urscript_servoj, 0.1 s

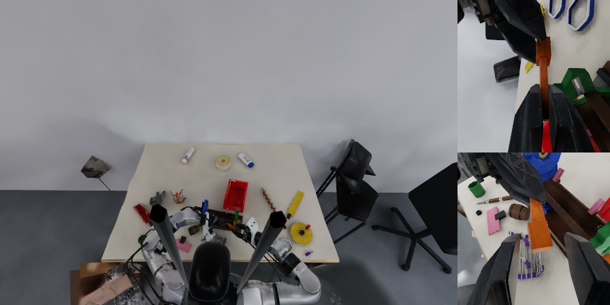R joints -34 -96 32 -33 95 9 22, 249 -70 179, 41 84 -36, 82 -51 -26, 33. L joints -76 60 -58 3 0 -41 -29, 273 -25 185, 8 -92 -39, -17 37 -91, 6. Camera -49 -47 1061, 65 3 -76, 6 -100 1
servoj([-0.5889, -1.6756, 0.5606, -0.5697, 1.6512, 0.1541, 0.3878]) # right
rq_move(153) # right
servoj([-1.3192, 1.0433, -1.0164, 0.0553, -0.0029, -0.7130, -0.4987]) # left
rq_move(238) # left

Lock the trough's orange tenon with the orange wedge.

servoj([-0.6341, -1.6110, 0.5758, -0.5683, 1.6219, 0.2122, 0.3426]) # right
rq_move(158) # right
rq_move(255) # left
